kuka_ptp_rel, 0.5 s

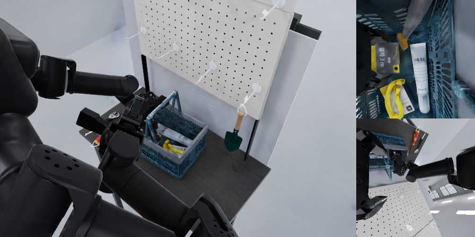R joints -41 -51 83 -153 11 62 -1, 357 4 364, 70 62 -35, 53 -12 84, 106. L joints -50 10 -71 -40 112 50 48, 463 80 43, 3 -4 -100, 5 -100 4, 76. Camera 3 -508 1013, 49 45 -75, 67 -74 0

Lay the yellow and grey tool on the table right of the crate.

R: GRIP(106.3)
L: PTP_REL {A1 0.09, A2 1.49, A3 1.25, A4 -2.95, A5 1.64, A6 0.41, A7 2.88}
L: GRIP(34.2)
